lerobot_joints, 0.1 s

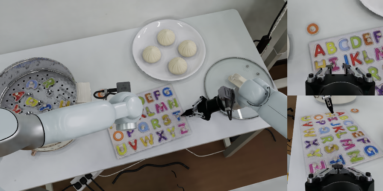R joints -30 36 -28 70 27 4 -52, 462 -220 14, 18 69 -70, 97 -24 1, 0. L joints 156 76 -89 -87 -149 10 -52, 502 -4 59, 28 -3 -96, -15 -99 -1, 25. Camera 118 33 1071, 40 -11 -91, -26 -96 0
{"right_j1.pos": -30.2, "right_j2.pos": 35.8, "right_j3.pos": -27.5, "right_j4.pos": 70.5, "right_j5.pos": 26.6, "right_j6.pos": 3.8, "right_j7.pos": -52.2, "right_grip.pos": 0, "left_j1.pos": 155.9, "left_j2.pos": 76.2, "left_j3.pos": -88.8, "left_j4.pos": -86.5, "left_j5.pos": -148.7, "left_j6.pos": 9.9, "left_j7.pos": -52.4, "left_grip.pos": 30}

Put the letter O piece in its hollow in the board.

{"right_j1.pos": -30.3, "right_j2.pos": 35.8, "right_j3.pos": -27.7, "right_j4.pos": 70.5, "right_j5.pos": 26.4, "right_j6.pos": 3.5, "right_j7.pos": -52.1, "right_grip.pos": 0, "left_j1.pos": 158.3, "left_j2.pos": 76.9, "left_j3.pos": -91.5, "left_j4.pos": -78.5, "left_j5.pos": -152.4, "left_j6.pos": 2.7, "left_j7.pos": -56.0, "left_grip.pos": 30}
